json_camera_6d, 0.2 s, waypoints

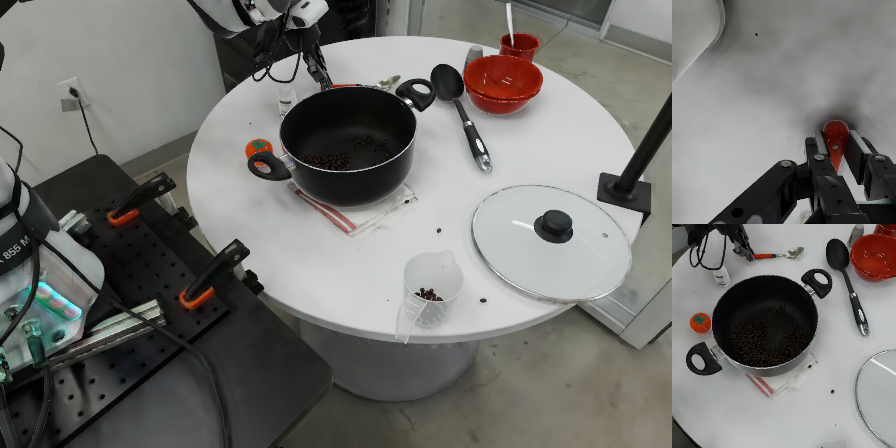R -20 -332 1055, 39 63 68, -3 -72 69, 16. Camera 589, -4 -66 -75
{"arm": {"position": [-0.020, -0.332, 1.055], "rotation": [-0.920, 0.289, 0.263, -0.030, -0.724, 0.689], "gripper": 0.016}}

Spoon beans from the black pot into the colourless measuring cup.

{"arm": {"position": [-0.021, -0.331, 1.054], "rotation": [-0.920, 0.291, 0.261, -0.032, -0.721, 0.692], "gripper": 0.000}}
